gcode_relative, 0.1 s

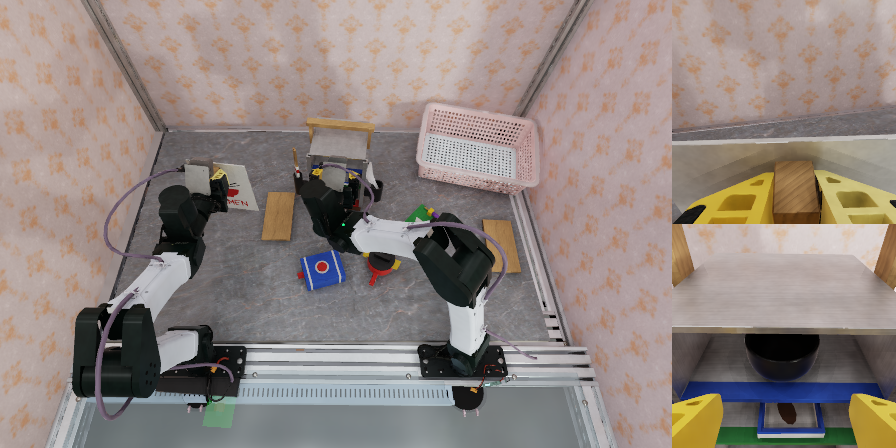R 417 -7 192, 97 -13 -21, -13 -99 1, 65. L 385 281 230, 98 -13 -15, -13 -99 0, 18. Camera -165 -1 939, 50 -1 -86, 0 -100 1

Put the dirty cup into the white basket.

T1 G91 G1 X0.0 Y0.0 Z0.0 A0.0 B0.0 C0.0 S64.3
T2 G91 G1 X0.0 Y0.0 Z0.0 A0.0 B0.0 C0.0 S0.0
